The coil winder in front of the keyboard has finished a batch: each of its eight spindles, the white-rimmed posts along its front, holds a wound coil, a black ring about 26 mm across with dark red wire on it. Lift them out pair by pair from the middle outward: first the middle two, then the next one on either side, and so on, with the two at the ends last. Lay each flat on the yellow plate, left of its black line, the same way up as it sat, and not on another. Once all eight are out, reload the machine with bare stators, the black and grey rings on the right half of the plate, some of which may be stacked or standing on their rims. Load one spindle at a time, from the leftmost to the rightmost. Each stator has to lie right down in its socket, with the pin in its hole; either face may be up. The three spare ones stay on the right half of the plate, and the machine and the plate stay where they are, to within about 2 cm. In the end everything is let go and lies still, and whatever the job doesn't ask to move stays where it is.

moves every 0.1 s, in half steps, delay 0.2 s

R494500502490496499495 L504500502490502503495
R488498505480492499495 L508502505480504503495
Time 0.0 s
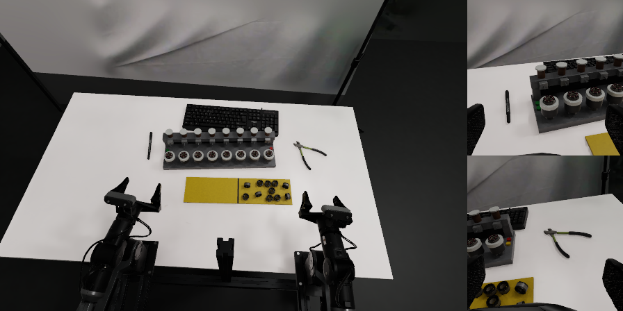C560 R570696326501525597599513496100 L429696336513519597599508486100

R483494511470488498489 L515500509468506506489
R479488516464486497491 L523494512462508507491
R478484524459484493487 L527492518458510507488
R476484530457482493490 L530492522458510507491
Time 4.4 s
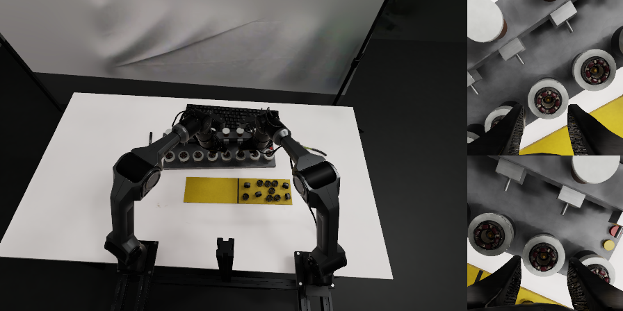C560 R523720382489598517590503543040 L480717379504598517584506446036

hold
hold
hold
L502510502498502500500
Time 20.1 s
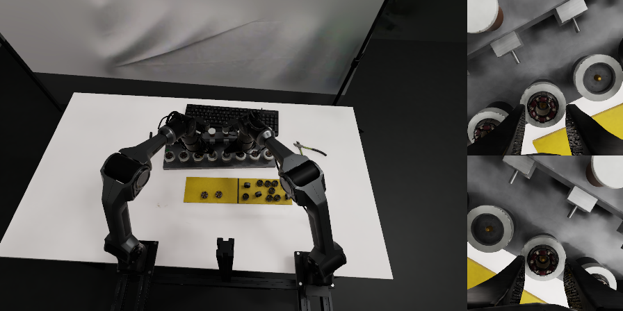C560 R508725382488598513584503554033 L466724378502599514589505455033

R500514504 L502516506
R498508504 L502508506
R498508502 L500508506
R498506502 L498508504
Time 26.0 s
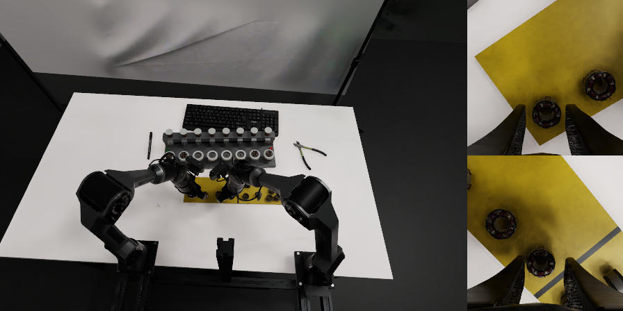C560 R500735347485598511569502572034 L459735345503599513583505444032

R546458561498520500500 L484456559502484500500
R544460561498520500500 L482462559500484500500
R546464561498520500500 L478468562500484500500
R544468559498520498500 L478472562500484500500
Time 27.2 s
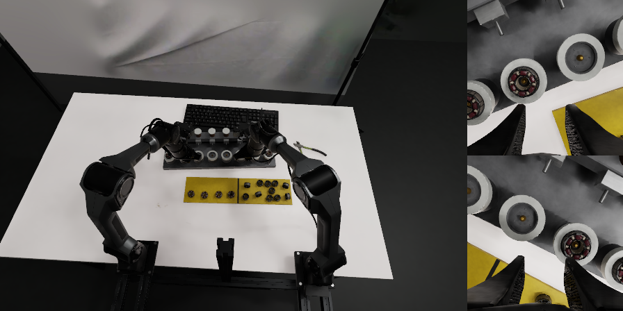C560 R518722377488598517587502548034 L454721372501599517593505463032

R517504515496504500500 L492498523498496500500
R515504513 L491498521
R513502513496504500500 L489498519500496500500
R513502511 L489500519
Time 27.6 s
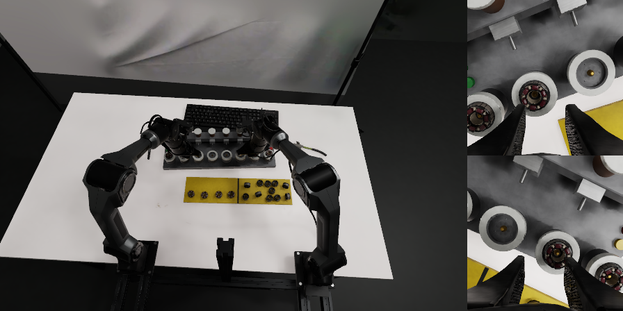C560 R521722380489598518589502546034 L453721376501599517594505465032

R513502509 L491500517500496500500
R508504503 L495498514
R506504500 L497498508
R504504498 L494498506
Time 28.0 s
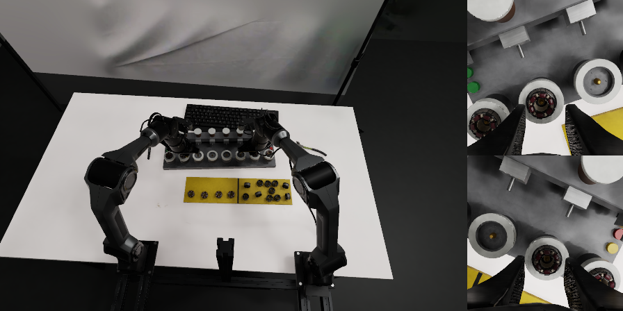C560 R522722382489598518590502545034 L453722378501598517594505466032

R504504498 L494500504
R504502498 L494500504
R504502498 L496500504
hold
hold
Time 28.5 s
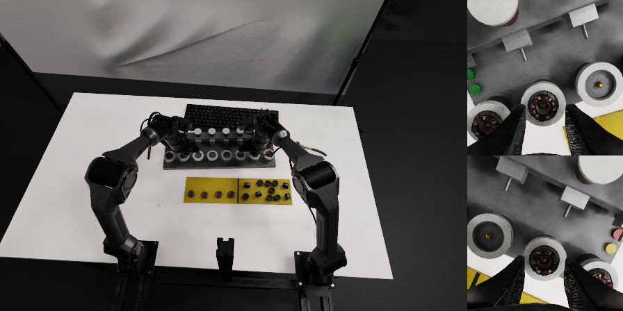C560 R523722382489598517589502545034 L452721378501599517594505467032

hold
hold
hold
R498510500498502498500 L500510500498500502500
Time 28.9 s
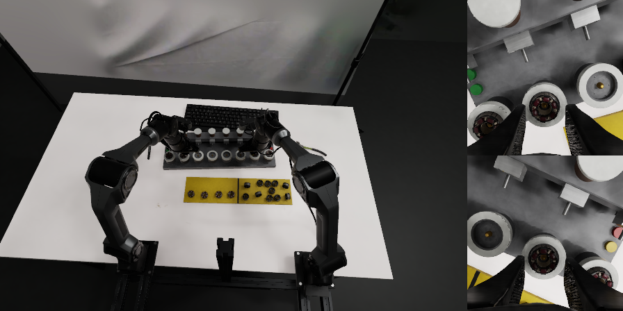C560 R523722382489598516589503545034 L452721378501599517594505467032

R498520500 L500520502
R500534500496502498500 L500532502494500502500
R498542500494500496500 L500540502494500502500
R498532502 L502528504
R498516504 L502512504
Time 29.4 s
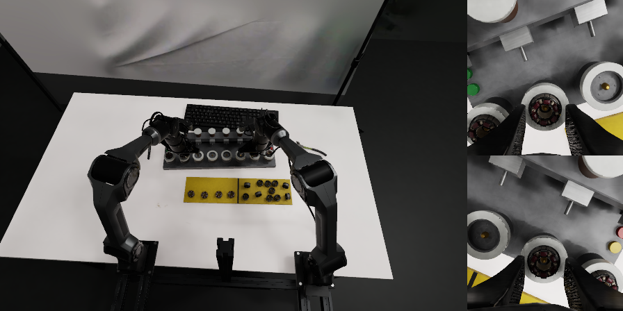C560 R523726382490599513590503544034 L452726378499599513594505467032

R498508502 L502508504
R498508502 L502506506
R498506502 L502506504
R498506500 L502506504
R498504500502500500479 L500506504502500500479
R498504500502500500479 L500504504502500500480
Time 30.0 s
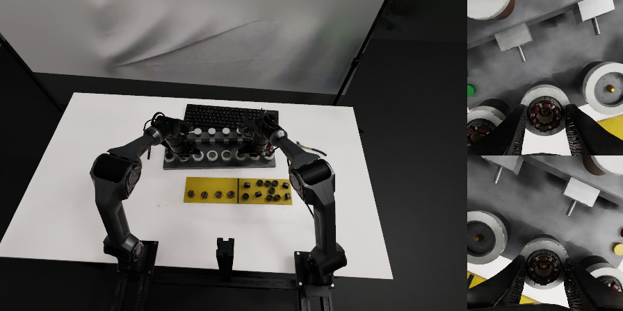C560 R523727382491599513590503544034 L452726378499599513594505467032

R500502500500500500488 L500502500500500500488
R500500500500500500488 L500500500500500500488
R502482498500500500488 L500484500500500500488
R502466498 L500468500
R485460485502494500490 L507460481
R468454474502490500490 L513456463
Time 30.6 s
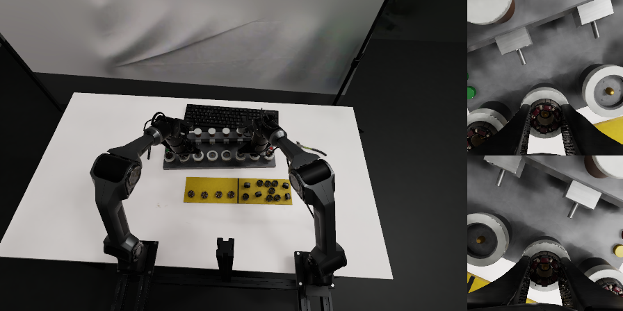C560 R522727382490599513590503544025 L452726379499599513594505467025

R449464459504484502490 L518472447504500498490
R436476446502480502490 L523496432
R438486444502480502490 L521510434
R438502450504480502490 L520528446
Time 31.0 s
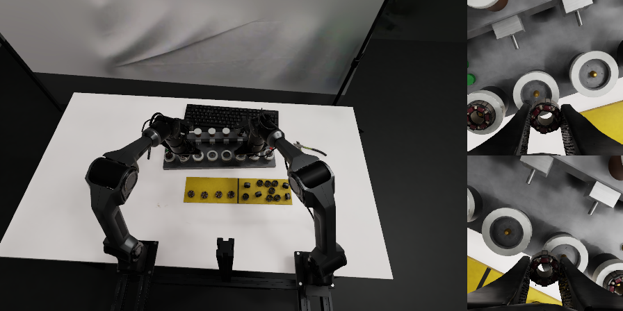C560 R516724377490599512586503550025 L454722372500599514594505467025

R438512452504480504490 L519544457506500498490
R441516456506480504490 L517552461508500497490
R441520458506480504490 L517544457508500497490
R443522462506480504490 L519530457506500498490
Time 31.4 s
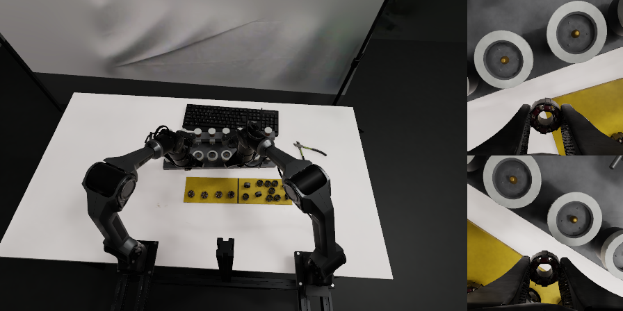C560 R506728368488599511580503560025 L456730363500599514594505466025

R449520465504482504490 L519520461
R462516475504486504490 L516512469
R468512476502488502490 L511502481
R475508480502492502490 L505496492
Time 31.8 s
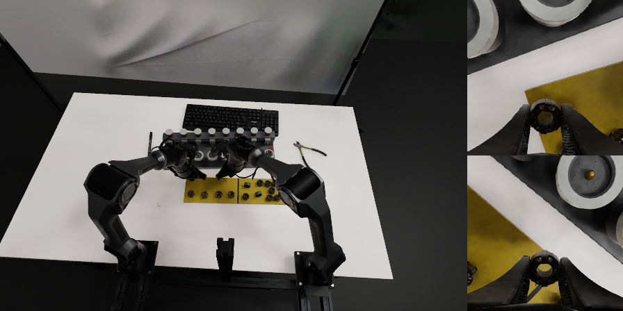C560 R498733362486598511573503568025 L458736357500599515594505466025

R477504482502492502490 L504492498
R481502485502494502490 L504492498
R483502487 L504492496
R485500487 L504492496
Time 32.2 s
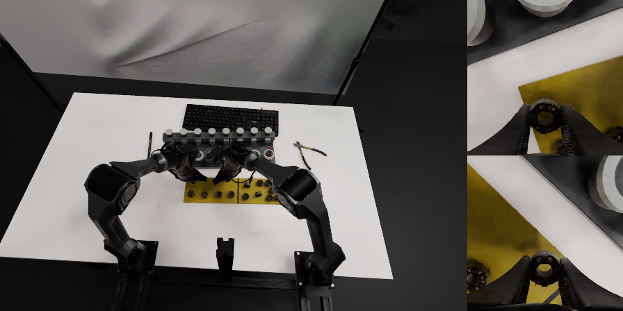C560 R495735359485598511571503571025 L459736356500599516594505467025

R485500487502496500490 L502494498
R485500489 L502496498
R487500491
R494496496
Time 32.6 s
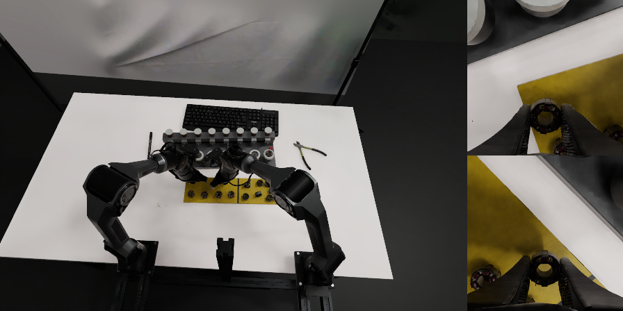C560 R492736357485598511569503572025 L459736356500599517594505467025

R496492500
R500492500
R500492502
R500492502
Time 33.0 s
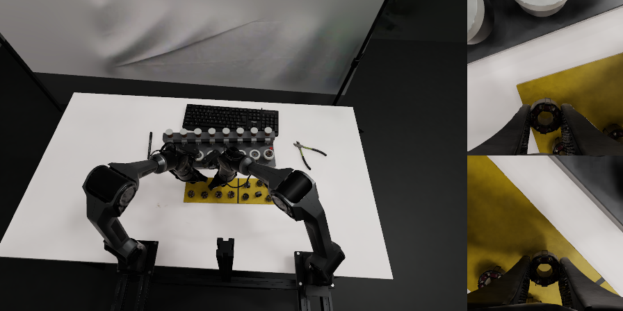C560 R491737356485598511569503572025 L459735355500599517594505467025

R500492502
R500492502
R500492500
R500492500
R498494500
R498494500
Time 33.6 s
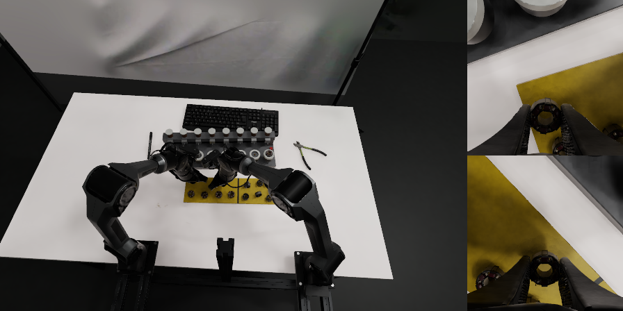C560 R491737356485598511569502572025 L459735355500599517594505467025

hold
hold
hold
hold
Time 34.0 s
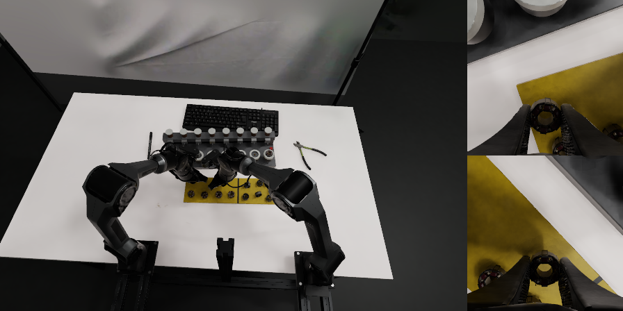C560 R491736356485598511569502572025 L459735355500599517594505467025

hold
R500510500 L500510500
R500520500498498500490 L500520500498500502490
R500534502496498498490 L500534502496500502490
R502546500 L498544500494500504490
R500540498 L498534500494500502490
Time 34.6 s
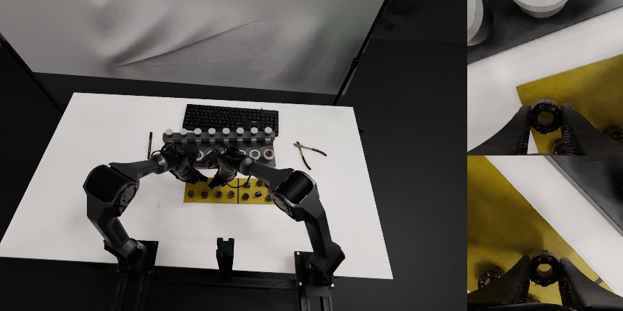C560 R491737356484598512569502572025 L459737356500599517594506467025

R498524498 L500520500
R500512498 L500510500
R500510496 L498506500
R500508496498500498514 L498504500500500500514
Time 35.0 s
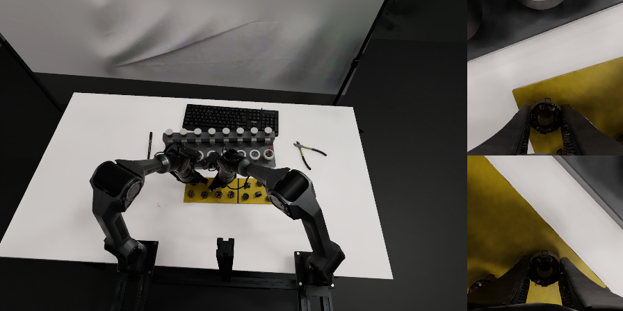C560 R491741356485598511569502573025 L459741355499599515594506466025

R500506496498500498509 L498504500500500500509
R506480502498502500500 L496486502
R510452505498506500500 L492466503498498502500
R542430521500516500500 L483444511498494502500
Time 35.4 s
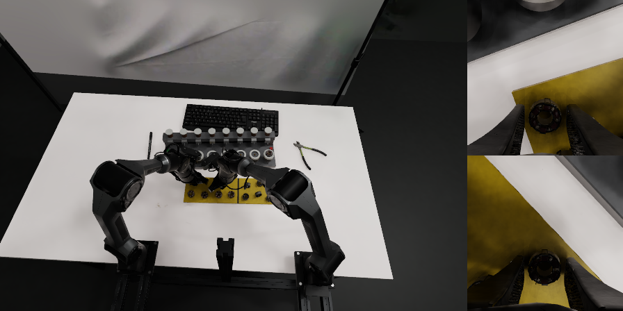C560 R491742356486598510568502573034 L459740356499599516594506466033

R571416541500526500500 L476428524500492500500
R586426548500530500500 L468432530500492500500
R583438546500528500500 L466442530500492500500
R577446539500526500500 L466450530500494500500
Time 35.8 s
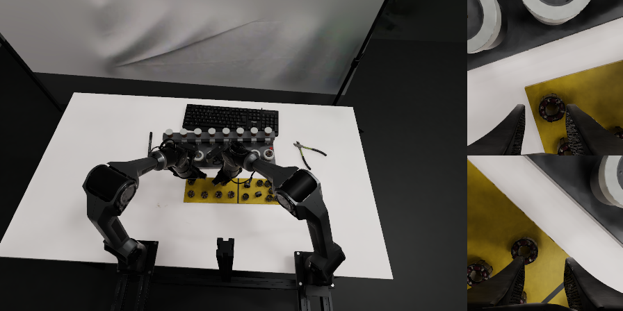C560 R499731361487598512575502566034 L457731359499599516595506470033

R552460526500518500500 L475466520
R554468528500518502500 L473472522498496500500
R562472532502520502500 L468474528500494498500
R575472539502524500500 L462472535500492498500
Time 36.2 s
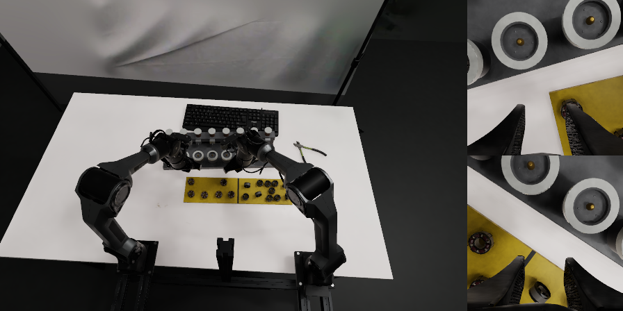C560 R509726367488598513582502557034 L452725363498599516596507473033

R558478528500518500500 L472480526
R560484526500518500500 L472488528
R564486532500520500500 L468494530498496498500
R569486535500522500500 L464498533
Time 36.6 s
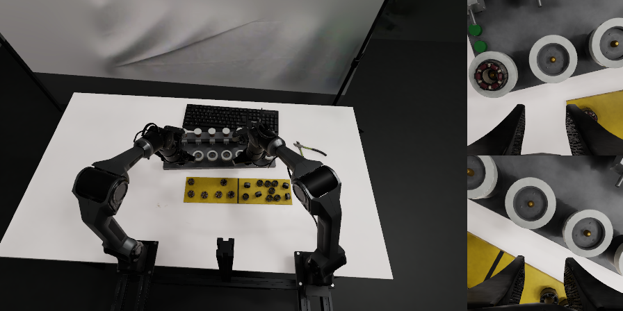C560 R519724373489598515587502548034 L447721369498598518597507476033

R560488530500518500500 L470500526496494498500
R550492525500514500500 L475500522
R541496519500510500500 L479502518
R535498516498508500500 L483502515
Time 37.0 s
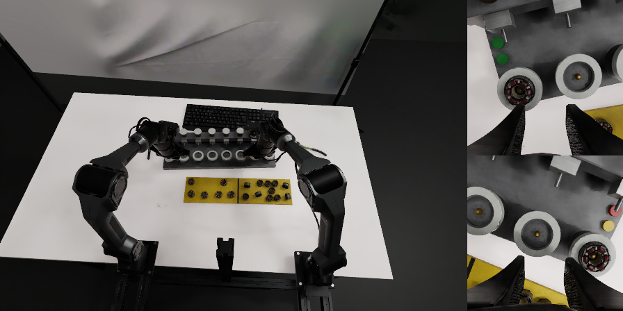C560 R528722378490598517592502540034 L442721374498598518598506479033

R531498514498508500500 L485502513498498500500
R527498512498506500500 L487502511
R523496508 L489502509
R521496507498504500500 L489500509
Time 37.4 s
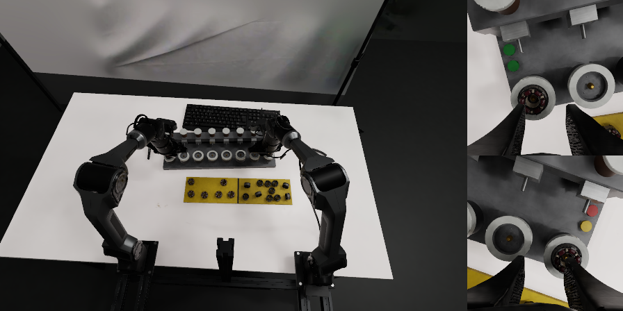C560 R533722381491598518593502536034 L440721376498598518598506480033

R519496507 L489500509
R519498507498506500500 L489500509
R514498505 L490502507
R510498501 L494502502
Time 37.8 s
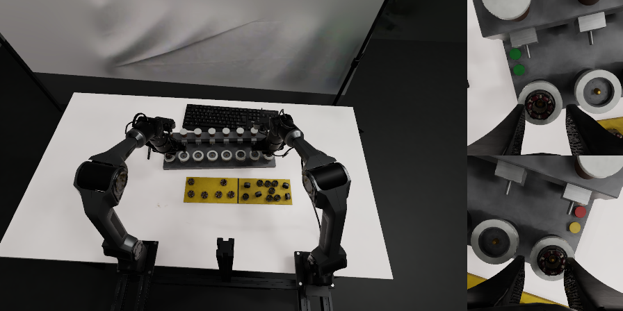C560 R536722383491598518594502534034 L439721378498598518598506480033

R508498499
R506498498
R506498498
R504498498
R504498498
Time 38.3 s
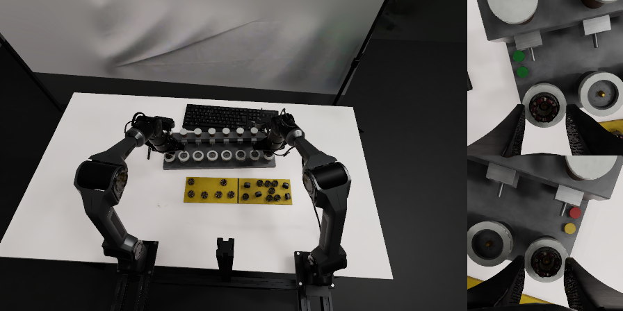C560 R536722383491598518594502534034 L438721378497598518598506480033

hold
hold
hold
hold
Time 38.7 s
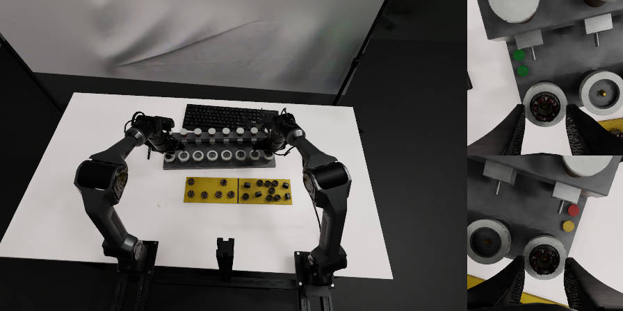C560 R537722383491598517594502533034 L438721378498599517598506480033

R500510502498500498500 L500510500498498500500
R500520502 L500520502
R500534500494500498500 L500534502494498500500
R500542500494500498500 L500540502494498500500
R500532502 L500528504
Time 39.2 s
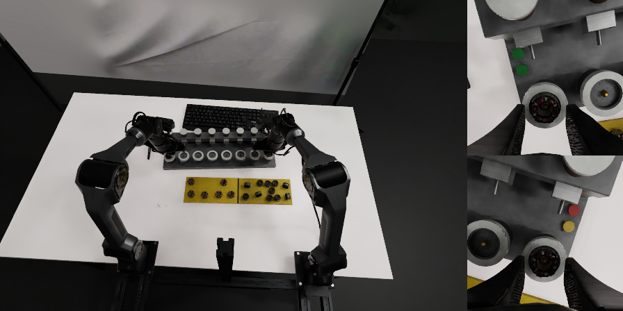C560 R537725383492598515594503533034 L438724378497599514598506480033

R498516504 L500514506
R498508504 L500508506
R498506504 L500506506
R498506504 L500506506
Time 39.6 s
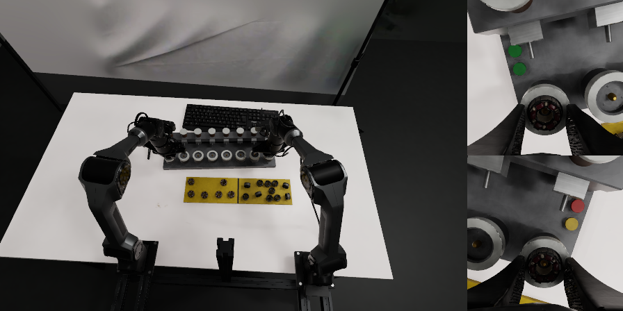C560 R537727382493599513594503533034 L438726378497599512598505480033

R498506504 L500506506
R498506504502498500479 L500504504502500500479
R498506504502498500479 L500504504502500500479
R498504504502500500488 L500500500500500500488
R500500502502500500489 L500496498500500500488
R500482502502500500489 L500482498500500500488
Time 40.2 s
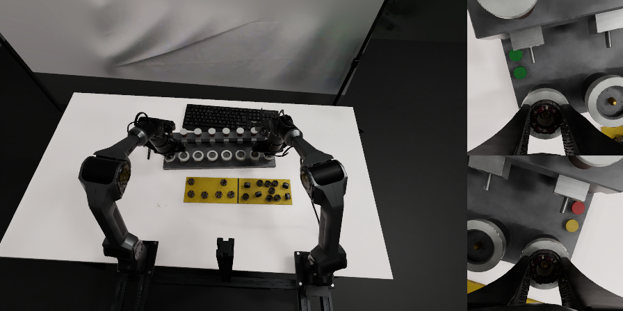C560 R537727382492599514594503533025 L438726379498599513598505481024

R498464502 L500466498
R477458486502492500490 L517458487500506500490
R458454473502484500490 L536454473502510500490
R439466458502480502490 L553462460502512500490
R428482445502476500490 L565476449502514500490
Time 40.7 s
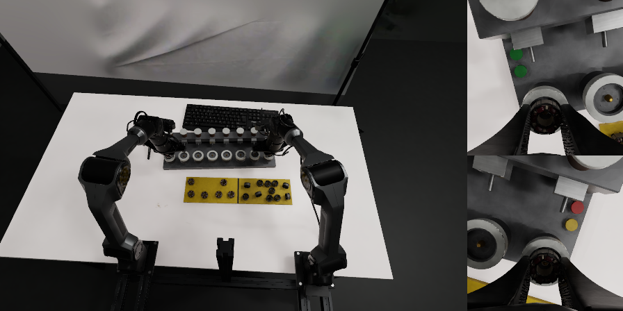C560 R535724382492599515594503534025 L439723378498599513598505479024

R428494441500474500490 L566490441500514500490
R426506447502474502490 L562506443500514500490
R428512451504476502490 L561514450504514500490
R429518453506476502490 L559522454504512500490
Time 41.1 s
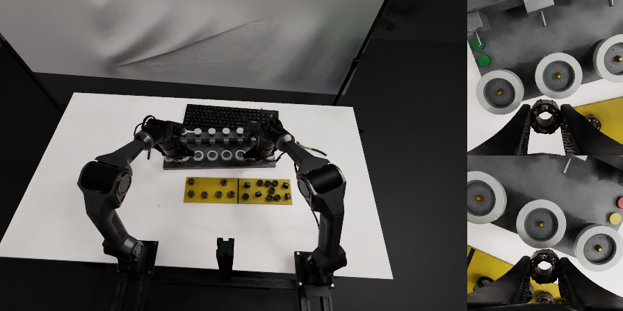C560 R524725373490599512588503547025 L450722370499599514596505471024

R452508469504484502490 L540510469504508500490
R454510471504484502490 L536516471504508500490
R452516469504482504490 L538526471504510500490
R449522465504482502490 L540532467504512500490
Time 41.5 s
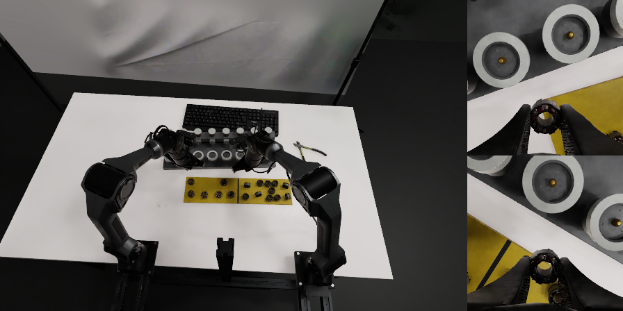C560 R514729366488599512583503556025 L458727364501599514594504466024

R454520469504482502490 L534528472504510502490
R460514473502486502490 L528522474502508502490
R466512476502488500490 L525514478502506502490
R473510480502490500490 L521510478
